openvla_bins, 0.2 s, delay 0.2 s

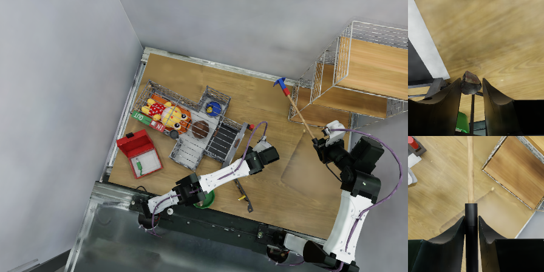R 429 32 854, -22 -54 81, 90 -44 -4, 18. L 186 135 1055, 11 1 99, 80 60 -10, 30. Camera 1117, 0 -19 -98

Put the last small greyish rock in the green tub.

128 128 128 128 128 128 0 133 124 107 132 142 139 0
